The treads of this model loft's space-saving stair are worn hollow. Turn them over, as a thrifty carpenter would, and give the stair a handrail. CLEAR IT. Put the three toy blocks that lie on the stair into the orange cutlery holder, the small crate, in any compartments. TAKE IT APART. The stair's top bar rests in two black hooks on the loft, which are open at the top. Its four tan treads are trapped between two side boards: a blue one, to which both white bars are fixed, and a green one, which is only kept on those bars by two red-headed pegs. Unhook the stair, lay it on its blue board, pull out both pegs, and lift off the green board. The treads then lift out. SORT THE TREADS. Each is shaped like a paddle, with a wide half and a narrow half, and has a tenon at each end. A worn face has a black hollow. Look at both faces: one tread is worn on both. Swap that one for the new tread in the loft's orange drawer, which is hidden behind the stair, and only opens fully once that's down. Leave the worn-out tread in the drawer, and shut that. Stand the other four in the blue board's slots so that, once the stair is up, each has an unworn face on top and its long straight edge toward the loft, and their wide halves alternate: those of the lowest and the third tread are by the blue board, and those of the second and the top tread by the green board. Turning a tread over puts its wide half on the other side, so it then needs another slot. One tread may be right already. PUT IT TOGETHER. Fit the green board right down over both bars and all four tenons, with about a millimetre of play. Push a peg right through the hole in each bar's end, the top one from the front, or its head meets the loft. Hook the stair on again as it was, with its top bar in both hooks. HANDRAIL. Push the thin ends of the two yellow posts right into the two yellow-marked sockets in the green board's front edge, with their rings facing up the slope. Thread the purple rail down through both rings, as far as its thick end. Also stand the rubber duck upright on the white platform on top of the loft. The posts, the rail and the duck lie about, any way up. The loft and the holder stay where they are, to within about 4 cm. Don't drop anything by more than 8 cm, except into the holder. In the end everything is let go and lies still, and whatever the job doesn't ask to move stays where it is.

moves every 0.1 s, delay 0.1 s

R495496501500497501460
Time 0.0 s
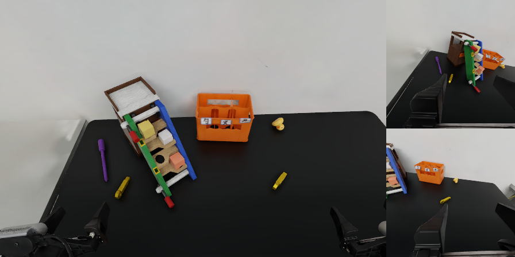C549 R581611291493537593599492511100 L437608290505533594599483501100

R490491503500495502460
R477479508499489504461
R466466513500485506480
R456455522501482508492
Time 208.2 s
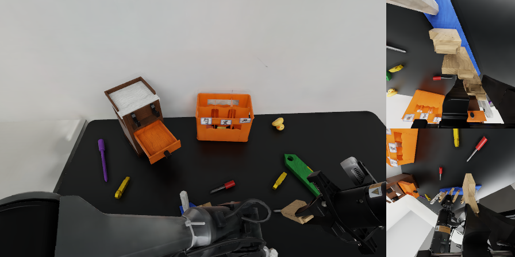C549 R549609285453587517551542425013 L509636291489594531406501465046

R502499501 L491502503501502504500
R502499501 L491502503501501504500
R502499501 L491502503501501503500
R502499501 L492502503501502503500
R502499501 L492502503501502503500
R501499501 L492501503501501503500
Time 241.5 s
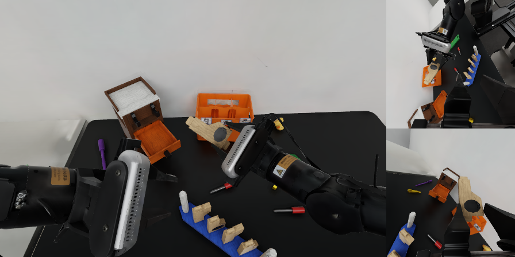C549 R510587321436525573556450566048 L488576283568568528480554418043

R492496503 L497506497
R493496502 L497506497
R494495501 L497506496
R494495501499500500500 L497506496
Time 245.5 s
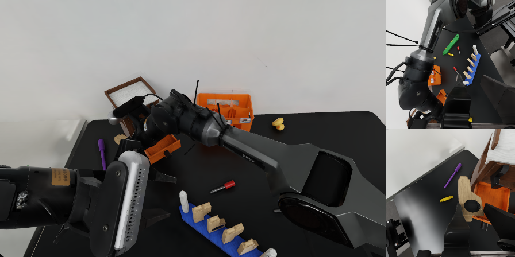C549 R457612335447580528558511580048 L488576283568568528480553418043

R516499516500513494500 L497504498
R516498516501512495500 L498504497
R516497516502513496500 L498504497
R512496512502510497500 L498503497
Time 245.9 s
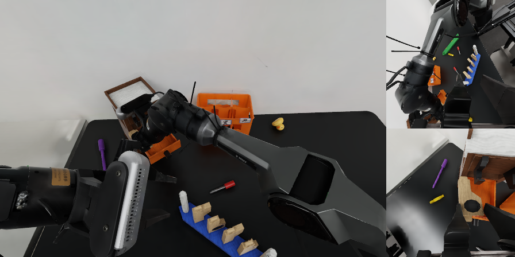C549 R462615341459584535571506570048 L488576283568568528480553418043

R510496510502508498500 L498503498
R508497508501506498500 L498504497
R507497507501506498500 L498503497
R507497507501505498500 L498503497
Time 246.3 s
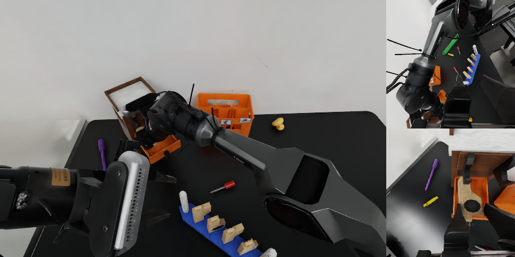C549 R465617344465585539577503564048 L488576283568568528480553418043

R507497506501505499500 L498503497
R505497505502504499500 L498503497
R504499504501503500500 L498503498
R503499502 L498503498
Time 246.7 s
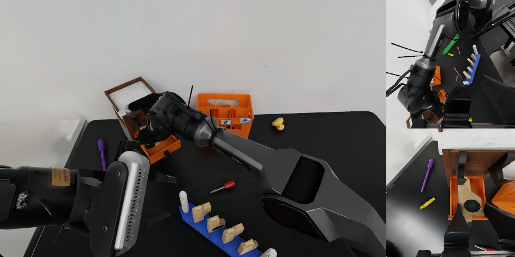C549 R467618346468585541580501559048 L488576283568568527480553418043

R501499501 L498503498
R501497501 L498503498
R500495501 L498503498
R500494501 L498503498
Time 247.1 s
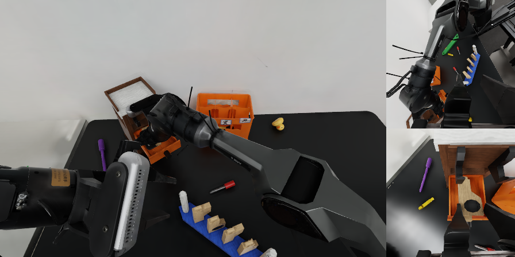C549 R467619346469586541581501559048 L488576282568568527479553418043

R500494501 L499503498
R500494501 L499503498
R500493501 L499503498
R500494501 L498503499
R500494501 L498502499
R500494501 L498502499
R500494501 L499502498
R500494501 L499502498
R500494501 L499502498
R500494501 L499502499
R500495501 L498502499
R500495501 L498502499
R500495501 L499502499
R500495501 L499502498
R500495500 L499502498
R500495500 L499502499
R500495500 L499502499
R500495500 L498502499
R500496500 L498502499
R500496500 L499502499
R500496500 L499502499
R500496500 L499502499
R500497500 L499502499
R500497500 L499502498
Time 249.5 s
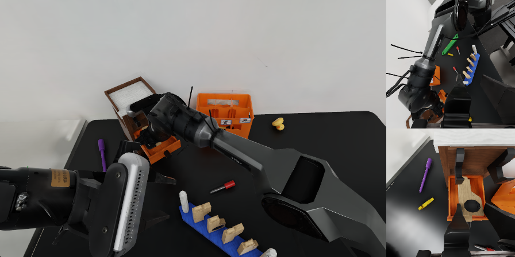C549 R467619346469585542581501559048 L488577282568569527479553418043

R500498500 L499502499
L499502499
L499502499
R500502500 L499502499
R501504500 L499502499
R501510500 L498502499
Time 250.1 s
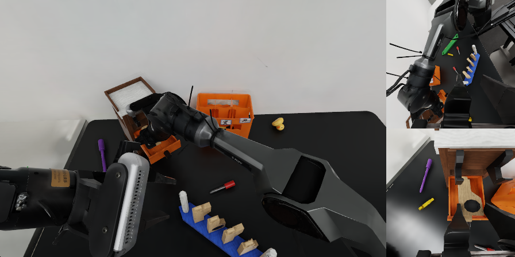C549 R467619346469585542581501559048 L488577282567569527479553418043

R501515500500499499500 L499502499
R500517501502500501500 L499502499
R499516502503500502500 L499502499
R498512503503500503500 L499502499
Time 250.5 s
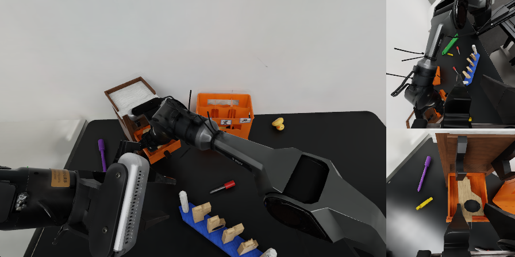C549 R468623346469585542581500559048 L488577282567569527479553418043

R498508502504500504500 L499502499
R498507501506500504500 L499502499
R498507501507500505500 L499502499
R497506500505500504500 L499502498
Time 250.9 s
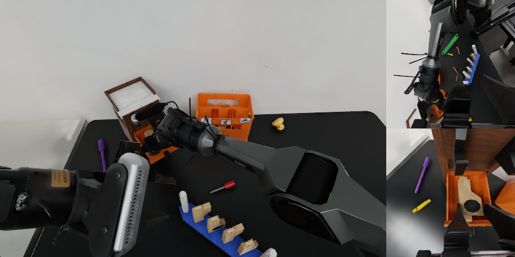C549 R468626347466582547581500559048 L488577282567569527479553418043

R497505499504500504500 L499502498
R497504498504500503500 L499502499
R497503497503499503500 L499502499
R497502497 L499502499
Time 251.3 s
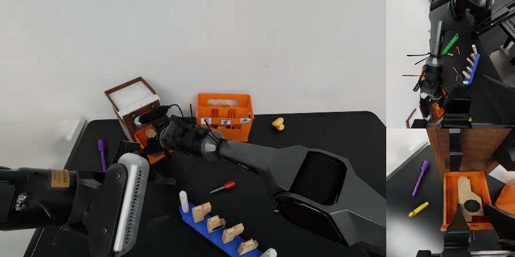C549 R469628348464578551582500558048 L488577282567569527479553418043

R496501496 L500502499
R497501496 L500502499
R497501496 L500502499
R497501496 L499501499
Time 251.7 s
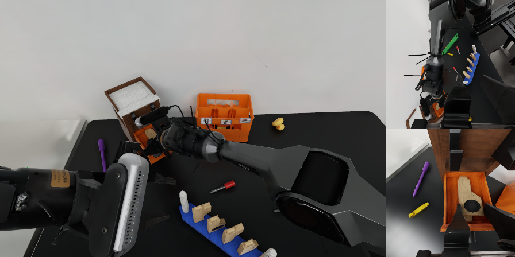C549 R469628348462577552581500558048 L488577282567569527479553418043

R498501496
R498501496
R498501496
R497501496
R497501497
R497501497
R497501497
R497501497499500500514
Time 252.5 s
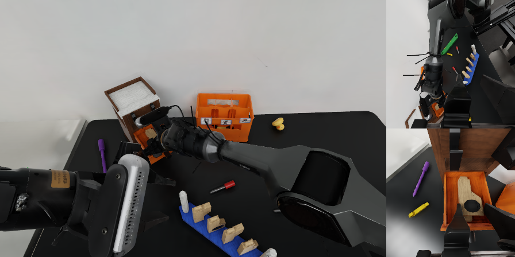C549 R469628348462577552581500558048 L488577282567569526479552418043

R497501497499500500514
R497501497500500500509
R497501497
R497501497
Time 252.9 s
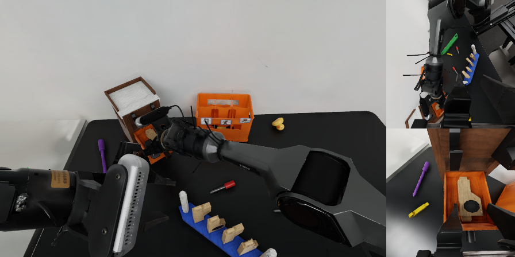C549 R469628348462577552581500558061 L487577282567569527479552418043

R497501497
R499497495 L503502501499502502500
R500493494 L506504502498503503500
R508485495499499499500 L514509505497508507500
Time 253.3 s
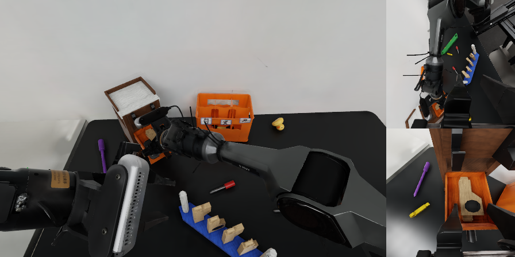C549 R468627348462576552581501558061 L487577282567570526478552418043

R516480495498499497500 L522512508496512510500
R528482501496499495500 L526516509496514512500
R538487507495500494500 L527518508497515513500
R538494510495500495500 L522515505498513510500
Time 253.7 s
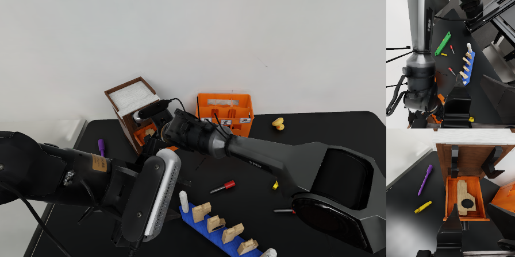C549 R471619347461577551580500560061 L493582284561578515463544418043

R541497511494500495500 L521515504499513509500
R542498510494499495500 L522516503499513509500
R543497510493498495500 L524518502499514510500
R545495509493497496500 L524520501499514510500
